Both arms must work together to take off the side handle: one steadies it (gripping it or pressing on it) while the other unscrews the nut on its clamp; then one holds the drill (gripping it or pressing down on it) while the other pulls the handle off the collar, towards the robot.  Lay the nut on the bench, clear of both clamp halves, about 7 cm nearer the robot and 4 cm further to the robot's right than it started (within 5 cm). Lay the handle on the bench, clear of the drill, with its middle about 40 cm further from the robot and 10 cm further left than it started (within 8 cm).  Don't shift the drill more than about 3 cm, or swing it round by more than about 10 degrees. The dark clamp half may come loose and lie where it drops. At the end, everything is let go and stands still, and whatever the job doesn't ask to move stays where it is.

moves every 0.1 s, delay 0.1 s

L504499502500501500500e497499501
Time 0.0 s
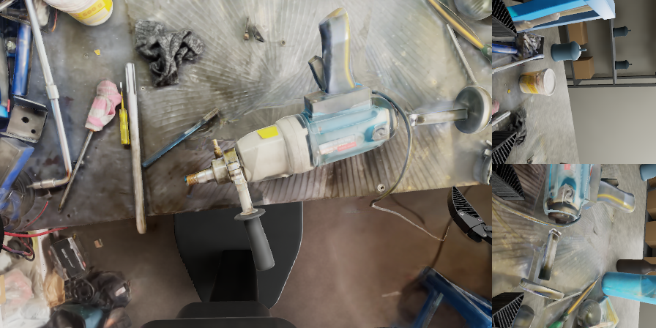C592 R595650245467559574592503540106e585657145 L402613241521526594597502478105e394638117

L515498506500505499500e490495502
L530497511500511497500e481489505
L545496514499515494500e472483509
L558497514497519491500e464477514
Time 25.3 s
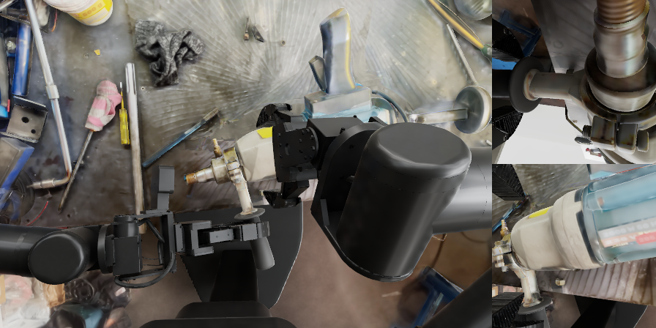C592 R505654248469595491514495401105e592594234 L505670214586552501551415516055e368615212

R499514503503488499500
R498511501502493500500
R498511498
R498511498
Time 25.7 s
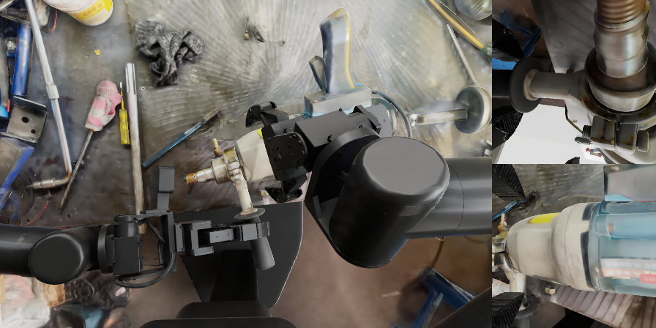C592 R503658249470595492529501404105e594591232 L505670214586552501551415516055e368615212

R497513497
R497512497
R497511497e497499502
R497509497e497498502
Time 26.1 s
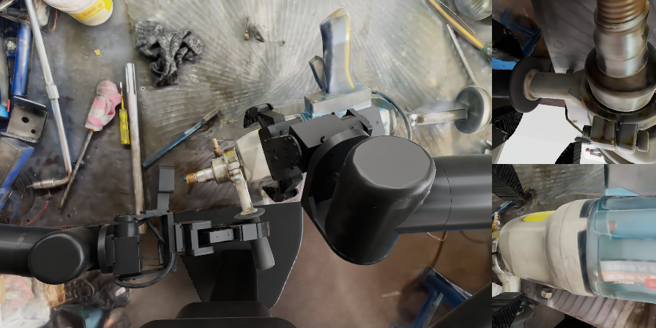C592 R502662249470595492529501404105e593593233 L505670214586552501551415516055e368615212

R498506499
R498506499
R498507498
R499507498
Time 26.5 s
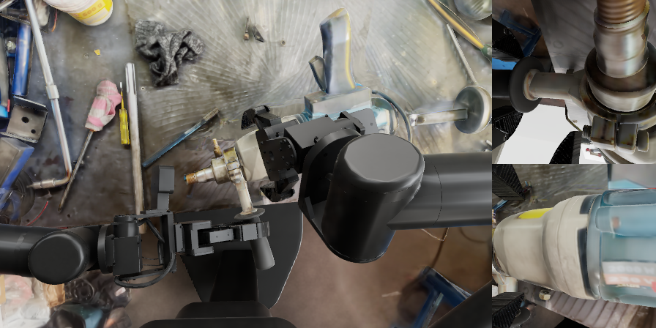C592 R501665249470595492529501404105e593593233 L505670214586552501551415516055e368615212

R499506498
R498506498
R498506498
R499505498
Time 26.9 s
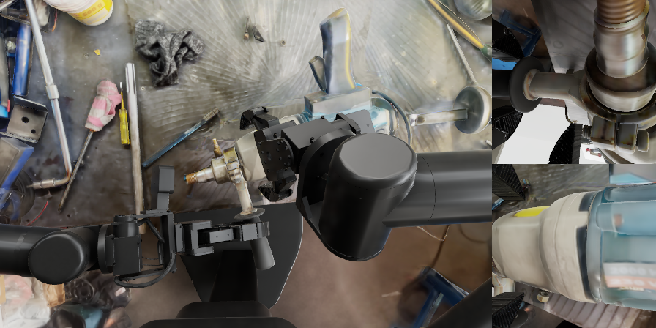C592 R501666249470595492529501404105e592594234 L505670214586552501551415516055e368615212

R499505499
R499504499
R499504498e498496501
R499504498e498495501
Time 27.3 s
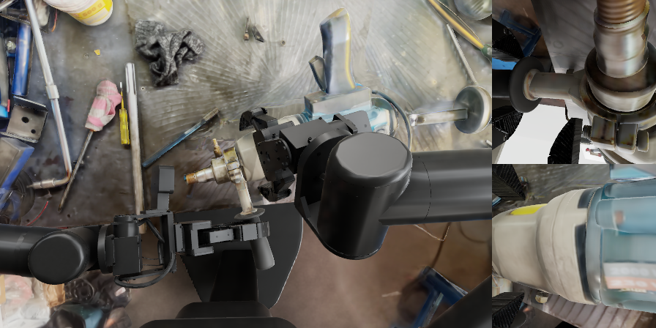C592 R500668248470595491529501404105e592594234 L505670214586552501551415516055e368615212

R500503500
R499502500
R499502500
R499503499
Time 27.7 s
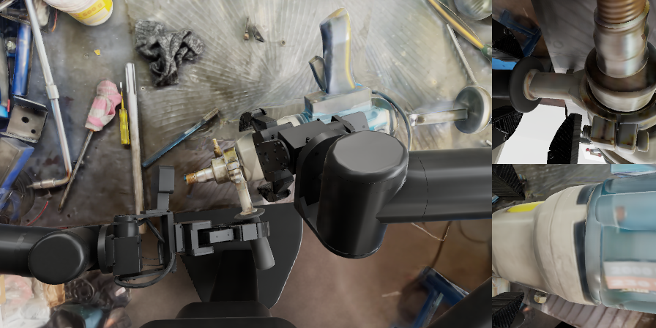C592 R500669248470595491529501404105e592593234 L505670214586552501551415516055e368615212

R499504499
R499504499
R498504499
R498503499
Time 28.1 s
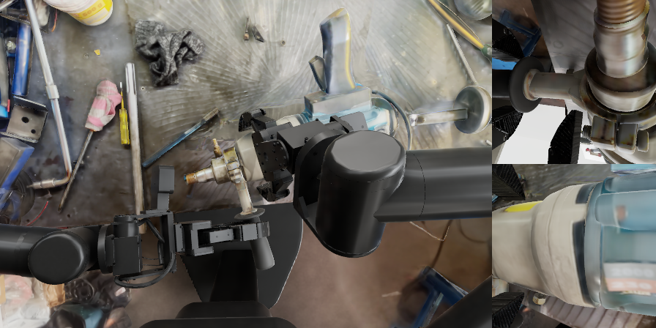C592 R500670248470595492529501404105e591594235 L505670214586552501551415516055e368615212

R499503498
R500502498499500500464
R500502498499500500464
R500501499499500500469
